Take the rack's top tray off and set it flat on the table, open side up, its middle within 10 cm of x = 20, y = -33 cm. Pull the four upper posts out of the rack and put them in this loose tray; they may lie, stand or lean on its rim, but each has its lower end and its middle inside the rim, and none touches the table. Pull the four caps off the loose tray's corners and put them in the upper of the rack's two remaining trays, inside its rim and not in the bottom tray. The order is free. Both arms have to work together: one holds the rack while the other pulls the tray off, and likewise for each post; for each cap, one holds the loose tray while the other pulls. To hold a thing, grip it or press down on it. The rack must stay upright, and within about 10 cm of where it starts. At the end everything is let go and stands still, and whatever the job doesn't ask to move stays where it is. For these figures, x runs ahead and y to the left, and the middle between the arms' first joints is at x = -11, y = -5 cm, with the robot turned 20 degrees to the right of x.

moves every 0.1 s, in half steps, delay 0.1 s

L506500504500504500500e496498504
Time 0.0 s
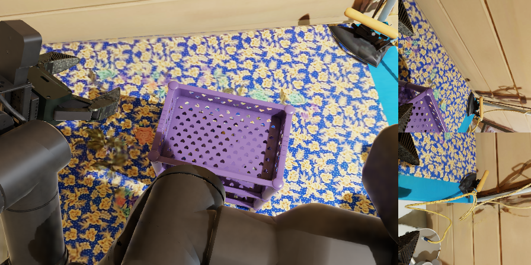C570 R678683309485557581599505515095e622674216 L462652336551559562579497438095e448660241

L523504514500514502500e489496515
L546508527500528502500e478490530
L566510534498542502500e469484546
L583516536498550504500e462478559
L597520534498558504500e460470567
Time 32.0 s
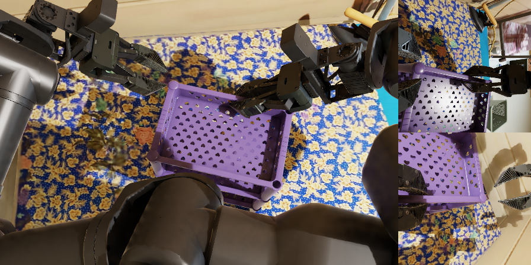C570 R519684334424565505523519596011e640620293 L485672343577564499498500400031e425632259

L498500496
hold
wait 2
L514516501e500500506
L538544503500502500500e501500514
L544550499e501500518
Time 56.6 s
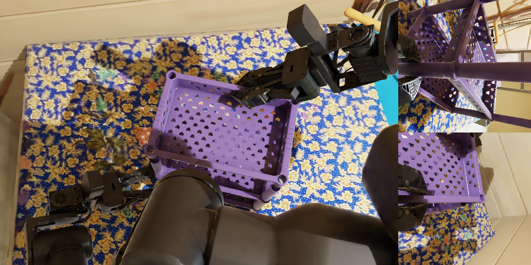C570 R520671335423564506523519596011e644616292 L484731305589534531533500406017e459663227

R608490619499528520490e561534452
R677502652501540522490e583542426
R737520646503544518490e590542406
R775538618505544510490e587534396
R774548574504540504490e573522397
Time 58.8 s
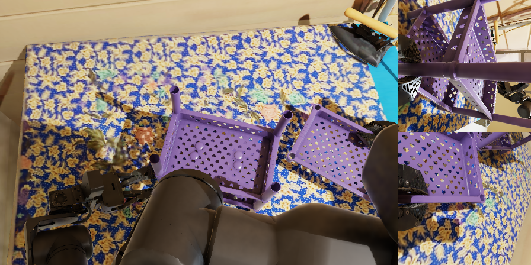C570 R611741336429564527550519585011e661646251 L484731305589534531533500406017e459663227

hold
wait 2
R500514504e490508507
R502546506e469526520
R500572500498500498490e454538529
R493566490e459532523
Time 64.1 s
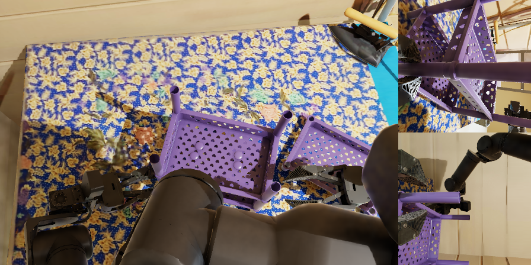C570 R545697290400501494494500600038e650661229 L484731305589534531533500406017e459663227

R439500492e472520508
R463496490e482512505
R488498495
R496502496
R498500498
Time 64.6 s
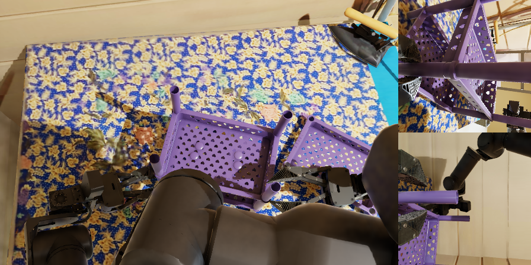C570 R538697289400500494494500600038e647664230 L484731305589534531533500406017e459663227

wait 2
R498500498500498500461
R498500498500498500461
R498500500500500502471
R500502500500500500483
R500502500500500500483
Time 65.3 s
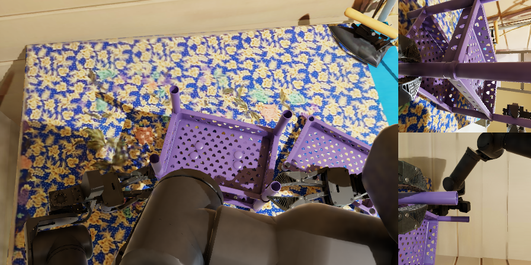C570 R538697289400500494494500600017e647664230 L484731306589534532534500406017e459663227

R500500498500500500483
R500496498
R500490498
R500478498
R500468498
R500466500
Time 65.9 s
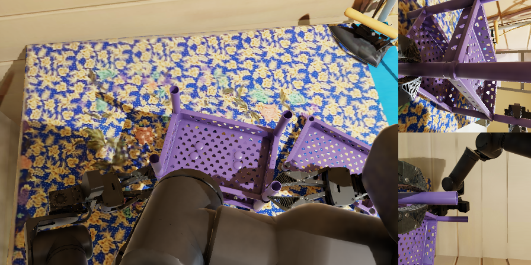C570 R537693288400500494494500600017e649662230 L484731305589534531533500406018e459663227

R500470502
R500470502
R502470502
R502484502
R502494502
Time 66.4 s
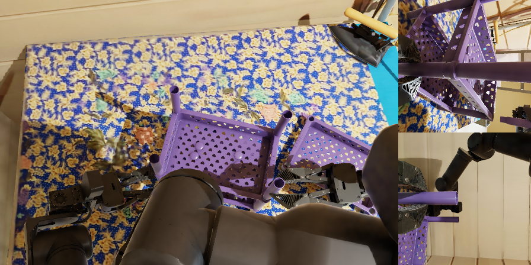C570 R537687289400500494494500600017e652660230 L484731305589534531533500406017e459663227

hold
hold
R517506513515490483490e511490521
R557518542537474449490e534468556
R577510567542476443490e538458564
R548490553526490472490e523474537
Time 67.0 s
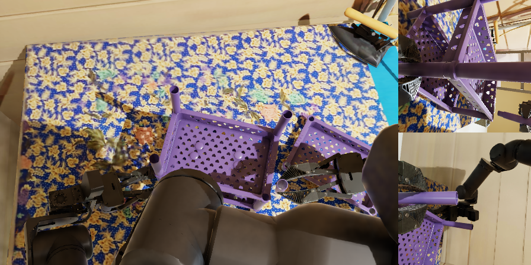C570 R546691295406529483479486597017e655657235 L484731305589534531534500406017e459663227

R511494515508498493490
hold
hold
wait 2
R502510500500500496490e500500500
R510536503499502486490e498502500
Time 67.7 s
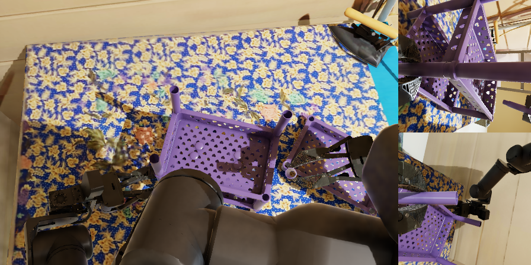C570 R548691297407533484477484596017e657655238 L484731305589534531534500406017e459663227

R525570510496504474490e496504500
R541596515493506462490e492508501
R560614526493512454490e490510501
R579618535492516448490e488510501
R599618539492520444490e488512501
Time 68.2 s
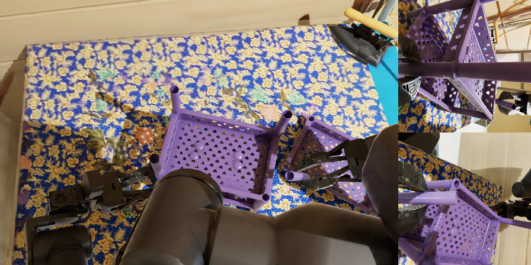C570 R562718302425565488482497598017e656656238 L484731305589534531534500406017e459663227

R613604544494526446490e488512499
R625588544494532448490e488512499
R627570541495534450490e488512499
R621550536497534456490e486512501
R606532531500532464490e488510499
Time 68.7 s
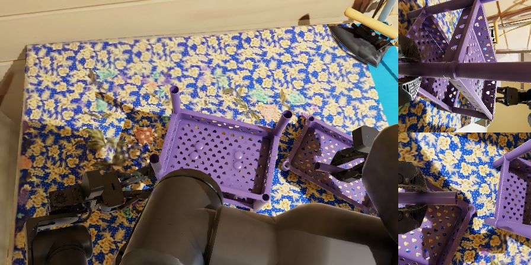C570 R596739314463593501511503599017e653658238 L484731305589534531534500406017e459663227

R592520522500528472490e490508499
R567510515501522480490e492506501
R539504507499514488490e494504502
R512502501500506496490e496502502
hold
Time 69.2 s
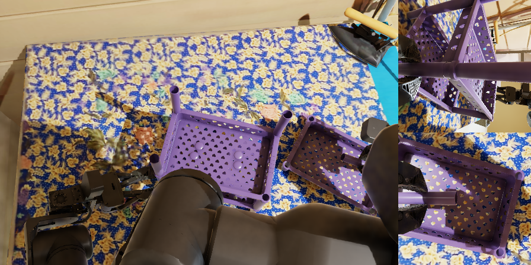C570 R611742317480598506528499596017e651660238 L484731305589534531534500406017e459663227

hold
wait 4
R500522500e492506503
R500564500e480514501
R500578494e476518502
R499544490e486510501
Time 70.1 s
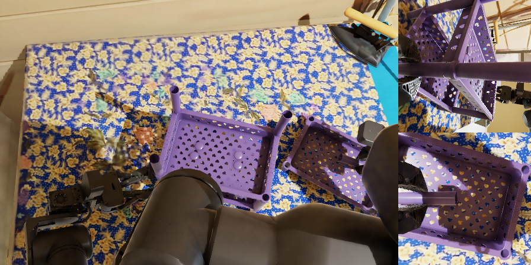C570 R611752318480598507528499596017e650661238 L484731305589534531534500406017e459663227

R498512496
hold
hold
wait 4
R502498500500500500515
R502494500500500500515
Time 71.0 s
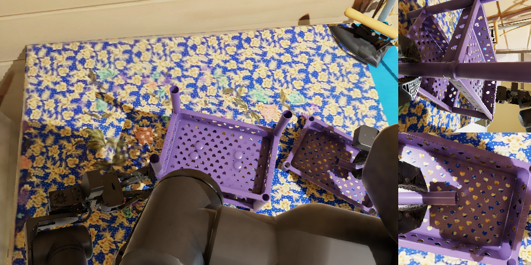C570 R611753317480598506528500596018e648662238 L484731305589534531534500406017e459663227

R500484500500500500513
R500472500500500500506
R502468502
R504468504
R502478504
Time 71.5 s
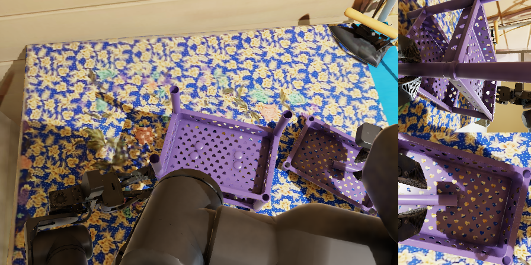C570 R611748316480598506528500596031e650661238 L484731305589534531534500406017e459663227

R502490504
R502496502
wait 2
R488498499500500504500e498502498
R448496496499496518500e489508493
R393490493501492538500e479518485
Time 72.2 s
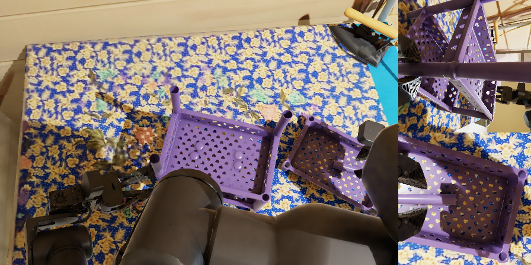C570 R606746317474596505526502596031e649662237 L484731305589534531534500406017e459663227

R355474492504492554500e468524476
R337446495508494566500e462528467
R334414503513498573500e455530461
R355386514517504577500e453528459
R385364526519510577500e453526457
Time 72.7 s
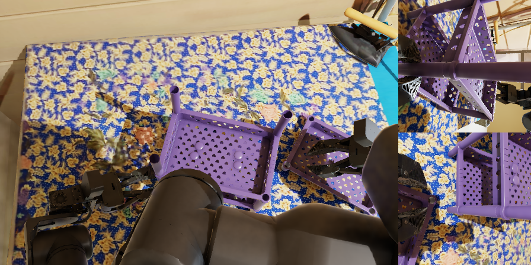C570 R565726318423562512518504598031e641668230 L484731305589534531534500406017e459663227

R430362535521518569500e455520459
R466372536520522559500e461516461
R494402528515518543500e470510468
R505444518508512526500e481506481
R505480508503506510500e491502491
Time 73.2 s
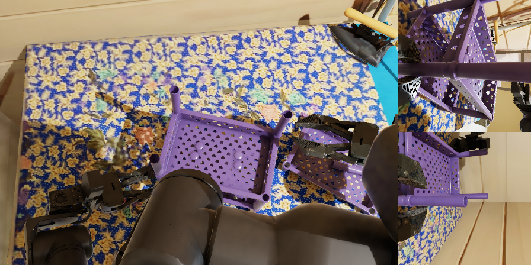C570 R556696326406518530530500595031e632671223 L484731305589534531534500406017e459663227

hold
hold
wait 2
R482504507e490504507
R449510518e473512520
R435508518e468512526
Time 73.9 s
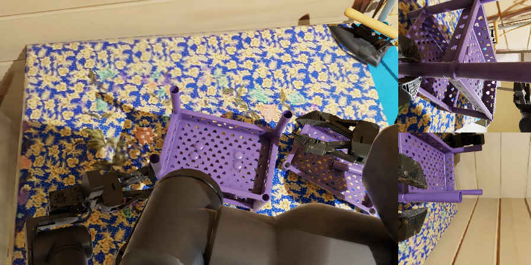C570 R552698328407518532532500595031e630672223 L484731305589534531534500406017e459663227

R461500509e483508515
R490498503
hold
hold
hold
R500500500500500500468
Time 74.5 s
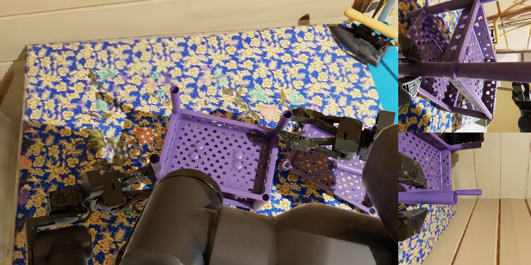C570 R547698329406517531531500595031e627674225 L484731305589534531534500406017e459663227

R500500500500500500468
R500500498500500500478
R500500498500500500483
R500500500500500500483
R500500500500500500483
R500494500
R500488500
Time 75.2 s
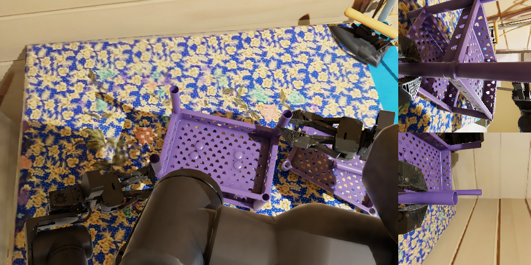C570 R547698329407517531531500595018e627673225 L484731305589534532534500406017e459663227

R498478498
R498468500
R500462502
R504462504e518494501
R502466502e518494503
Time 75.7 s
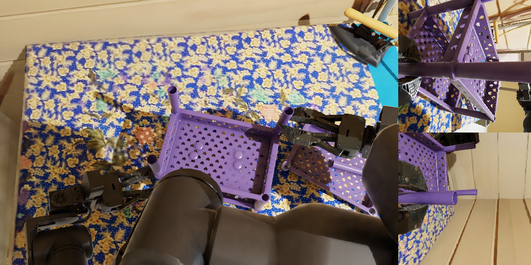C570 R547691329407517531532500595018e628673225 L484731305589534531533500406018e459663227

R500470498
R498468498
R500482498
R500492500
hold
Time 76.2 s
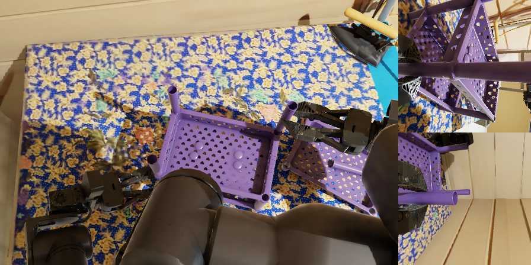C570 R547686329406517531531500595018e632672226 L484731305589534531533500406018e459663227

hold
R502500494505494488490e511496507
R515508485511486459490e531488520
R535504486518484441490e548480529
R538488495519490453490e542480523
R518488499511496479490e521490511
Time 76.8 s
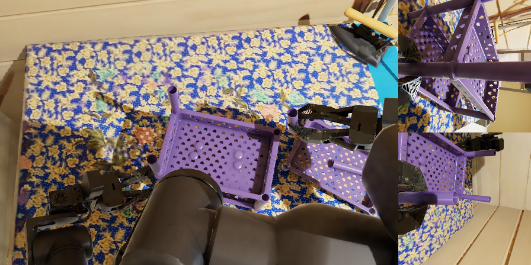C570 R553688327415545527521482596018e637670229 L484731305589534531533500406018e459663227

R502496496
R498502496
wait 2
R500514496498498496490e500500504
R507550487491498485490e505498508
R522594476482498469490e509496513
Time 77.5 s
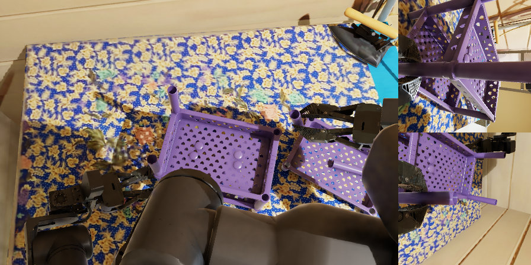C570 R554692326418551526519482597018e639668231 L484731305589534531533500406018e459663227

R542626465475496458490e511494519
R565642457471498450490e514492523
R589644454470502442490e518488525
R609630450474506438490e520486527
R623608454478508439490e520486525
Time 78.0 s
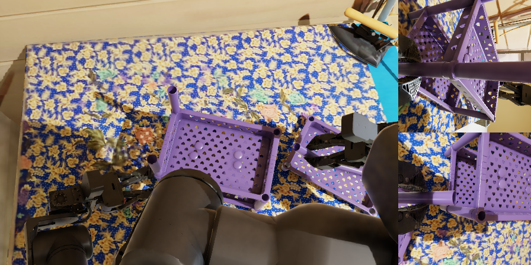C570 R575728315453588509517499599018e642666235 L484731305589534531533500406018e459663227

R626584459482510445490e517486521
R620560468487512451490e517486521
R602538473491510459490e515488517
R579520483496508468490e511490513
R545510489499506482490e507494508
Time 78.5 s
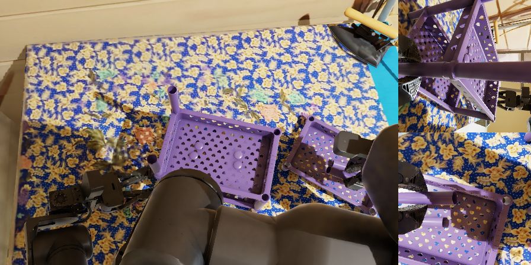C570 R603742307493600502527500596018e646664240 L484731305589534531533500406018e459663227

R518504497500502494490e502498504
R506502500
hold
hold
hold
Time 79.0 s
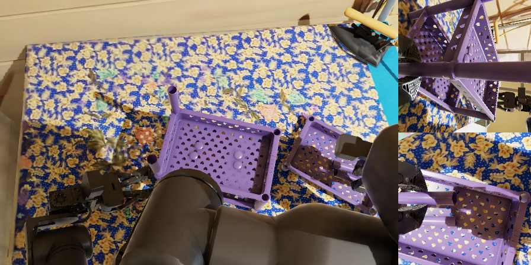C570 R605742306496600501528500596018e646664240 L484731305589534531533500406018e459663227

R502522502e492506501
R502564502e478516494
R498576496e471520492
R495542490e482512495
R496510496
hold
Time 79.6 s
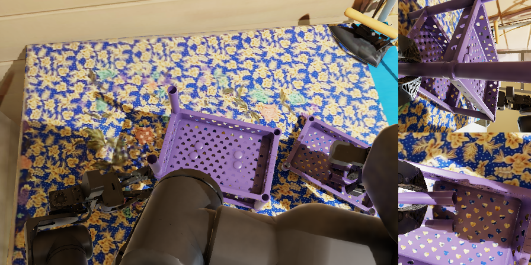C570 R606753307496600501528500596018e643665239 L484731305589534531533500406018e459663227

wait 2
R498498500500500500514
R500494500500500500514
R498484500500500500512
R498474500500500500505
R498468502
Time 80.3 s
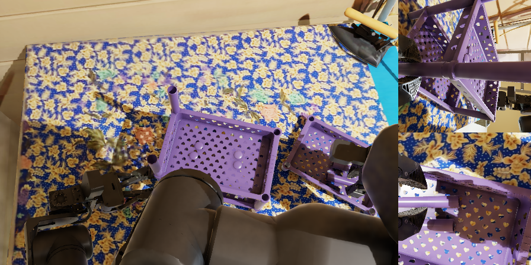C570 R605751306496600501529500596030e644665239 L484731305589534531533500406018e459663227

R500468502
R500480502
R500492502
hold
hold
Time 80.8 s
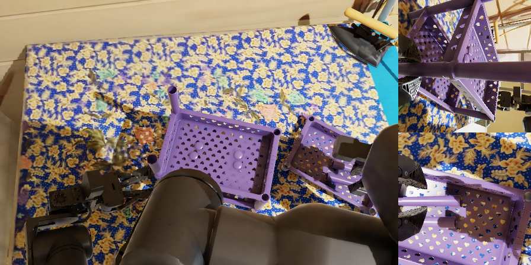C570 R605746307496600501529500596030e646664240 L484731305589534531533500406018e459663227

hold
R492498499498494504500e502498502
R472494500495486512500e504496502
R450486503494476524500e508494501
R436472508494470534500e510492499
R439460510498470536500e512492497
R448458508500474532500e510494497
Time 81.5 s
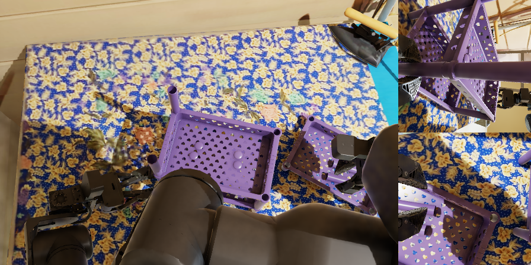C570 R591741307473596493504509600030e647663240 L484731305589534531533500406018e459663227

R470472504501484520500e506496498
R492490505501496508500e502498500
hold
hold
hold
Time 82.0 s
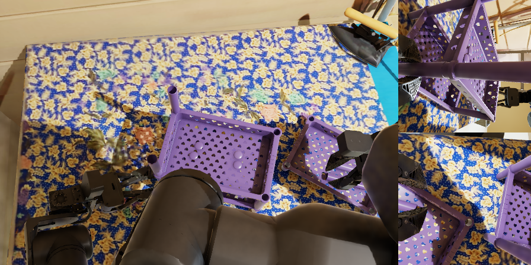C570 R587737307464593491496508600030e648662239 L484731305589534531533500406018e459663227

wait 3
R494504494500500502500e500502496
R475514482501498510500e497506482
R447524462501494522500e492510466
R422530443500496532500e486514449
R403526432501500542500e484514437
R391512429503506550500e481512427
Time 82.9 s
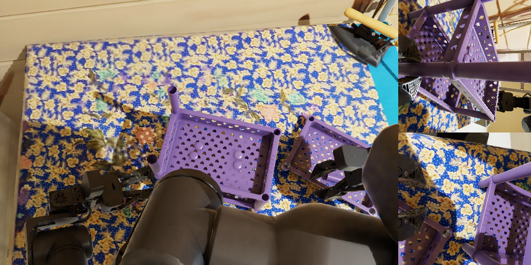C570 R571742299443582493492503600030e646664230 L484731305589534531533500406018e459663227

R395494431504514554500e481508421
R404474440502522554500e478504419
R423462455501528550500e479498421
R444454470503532546500e481494429
R469458482501532538500e486492439
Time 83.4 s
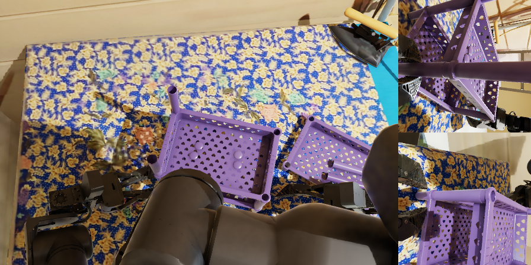C570 R548732289412546513513497599030e642665213 L484731305589534531533500406018e459663227

R487468489498526528500e487492453
R496482494499516516500e492494472
R498494496498506506500e497498488
hold
hold
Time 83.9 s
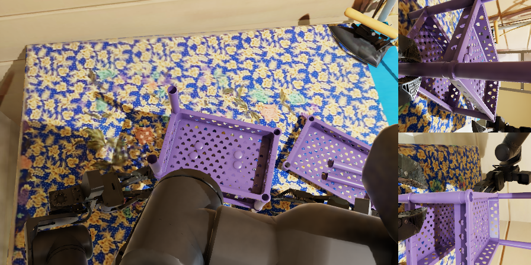C570 R546728288409534525526500597030e639664206 L484731305589534531533500406018e459663227

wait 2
R478506505e486510503
R441514514e461526515
R429512517e457528519
R457500511e477516512
R488498505
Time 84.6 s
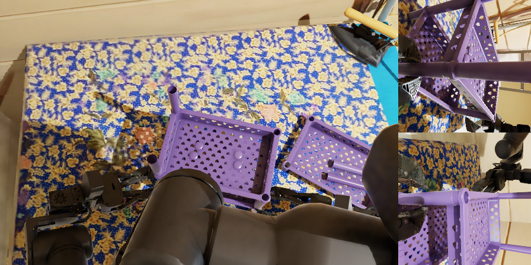C570 R536730290409534524526500597030e634668208 L484731305589534531533500406018e459663227

hold
hold
hold
R500502500502502500469 L500500500500500500526
R500500500502500500469 L500500500500500500526
R500502496500500500479 L500500500500500500522
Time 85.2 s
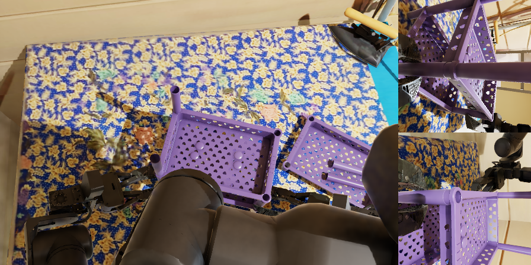C570 R536730291409534525527499596018e633668208 L484731305589534531534500406033e459663227

R500502498498500500483 L500500500500500500509
R500502498498500500482
R500502498500500500482
hold
hold
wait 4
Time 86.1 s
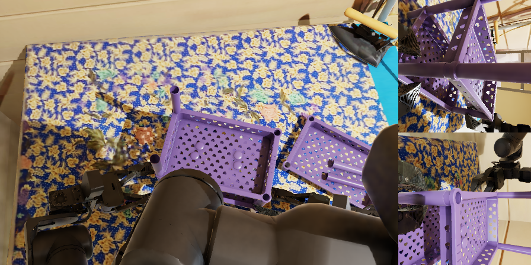C570 R536730290409533525527499596018e633668208 L484731305589534531534500406042e459663226

L494492496502498498500e500498496
L481474491503490490500e495490486
L465454484505484484500e492482474
L454446475505482484500e490476469
L452450479505482486500e490476471
L467468482503488490500e493482480
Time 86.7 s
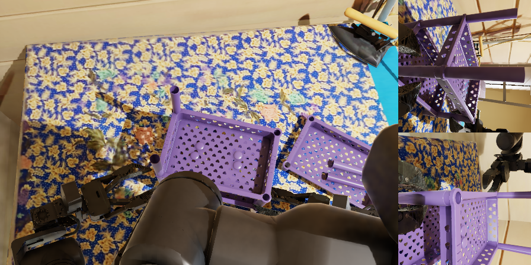C570 R536730290409533526527499596018e633668208 L475720303587520545546500411042e458660223

L485488491e495492492
L498498496
hold
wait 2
L504490498502500498500e498498498
L508466495507498489500e495490490
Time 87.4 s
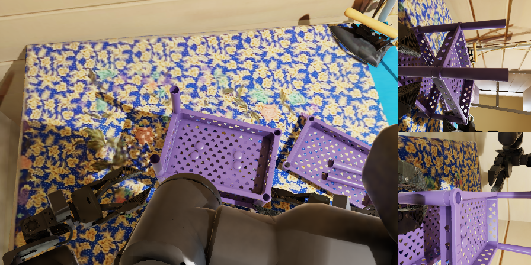C570 R536730290409533526527499596018e633668208 L474717302586518548548499413042e457657220

L510440493515494481500e493482482
L509428487516492477500e490476477
L505428484514492475500e490472475
L501440484511492479500e490474477
L501464488505494488500e493482484
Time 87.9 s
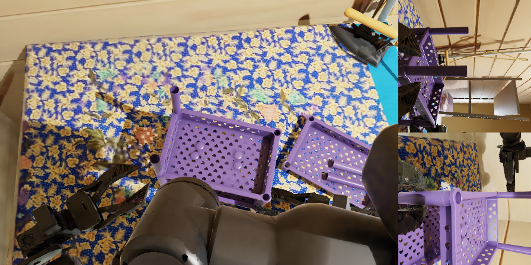C570 R536730290409533526527499596018e633668208 L474699300583493556556501417042e455653216

L501488492e497490492
hold
hold
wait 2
L517498513e502500500
L550494535e504502498
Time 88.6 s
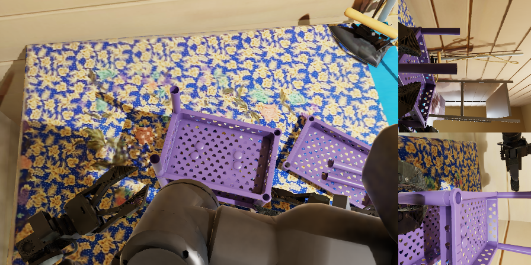C570 R536730290409533526527499596018e633668208 L475698301582492557557500418042e455651214

L561490538e504502498
L533492518e504502500
L508498501
hold
hold
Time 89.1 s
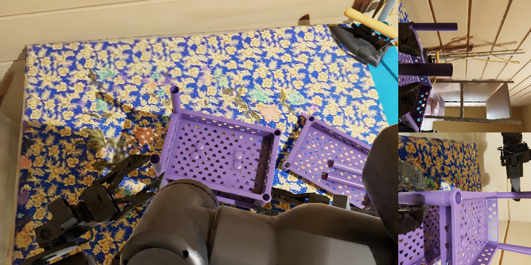C570 R536730290409533526527499596018e633668208 L483697305582491557557500418042e455651214

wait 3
L500500500500500500460
L500500500500500500460
L500500500500500500468
L500500500500500500483
L500500500500500500482
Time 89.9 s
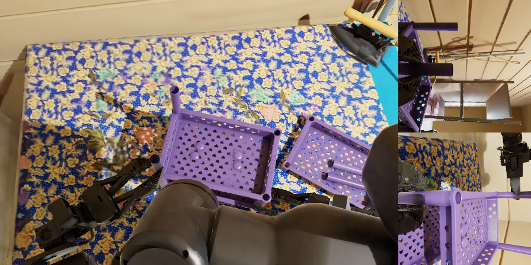C570 R536730290409533526527499596018e633668208 L483697305582491557557500418018e455651214

L500500500500500500482
L500494500
L500488500
L500478500
L500470502
L498466502e474470494
L498470500e472468496
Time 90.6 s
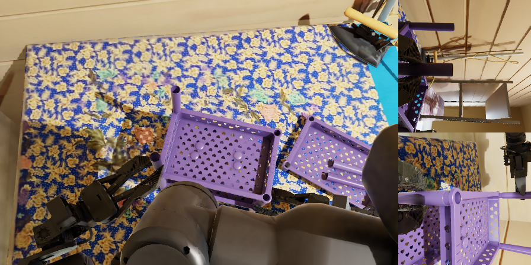C570 R536730290409533526527500596018e633668208 L482691306581491557558500418018e454648212

L502474496
L502474498
L498484500
L498494500
hold
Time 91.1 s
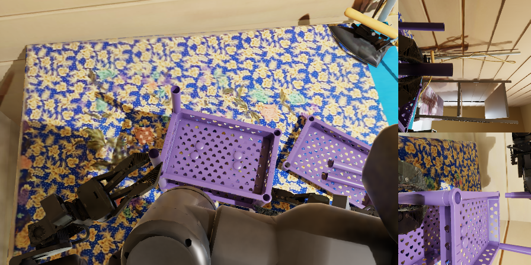C570 R536730290409533526527500596018e633668208 L483687305582491557557500418018e450644211

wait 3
L519498509500506498490e499508508
L576496525502518494490e501526522
L647486542505534492490e505548542
L698470551508544493490e510564557
L714454546514546501490e513568569
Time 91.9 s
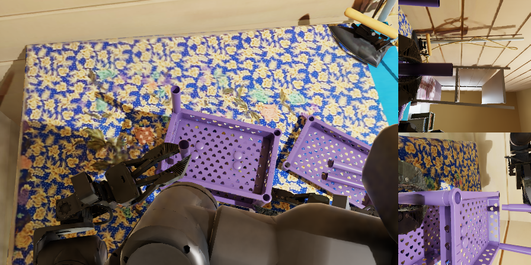C570 R536730290409533526527500596018e633668208 L509686312592489538538499408018e451650218

L705444534520544507490e515564577
L676444522523536510490e513554575
L633450515521526511490e512540563
L579464507515516507490e509524541
L532482504508506501490e503510520
